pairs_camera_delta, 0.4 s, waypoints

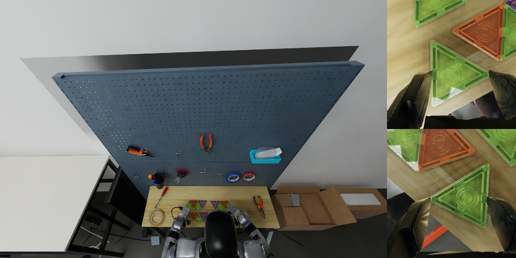R 291 640 1039, -18 56 81, 72 -48 50, 59. L -54 647 1048, 27 40 88, 88 28 -39, 59. Camera 1237, -4 -69 -73

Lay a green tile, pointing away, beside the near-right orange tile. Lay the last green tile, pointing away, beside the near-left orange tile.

R: position x=-15 y=+4 z=+3 rotation rx=+0.3 ry=+5.9 rz=+7.1 grip=-6 | L: position x=+16 y=+6 z=+2 rotation rx=+0.0 ry=+0.7 rz=+0.0 grip=-6
